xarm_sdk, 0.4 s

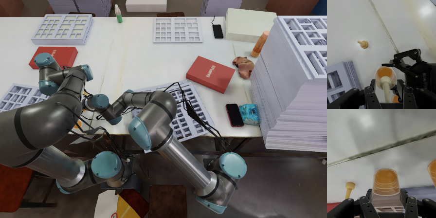R 402 559 56, 32 70 -64, -91 41 0, 59. L 405 564 132, 0 0 -100, -51 -86 0, 48. Camera -171 19 984, 51 1 -86, 1 -100 -1
right.set_servo_cartesian([401.5, 559.3, 55.7, -179.7, 49.9, -114.0])
right.set_gripper_position(575)
left.set_servo_cartesian([405.2, 564.4, 131.9, -179.8, -0.2, -30.4])
left.set_gripper_position(463)

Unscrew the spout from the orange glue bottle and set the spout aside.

right.set_servo_cartesian([401.4, 559.2, 55.8, -179.7, 49.9, -114.0])
right.set_gripper_position(196)
left.set_servo_cartesian([404.4, 565.2, 126.3, -179.9, -0.1, -30.4])
left.set_gripper_position(468)
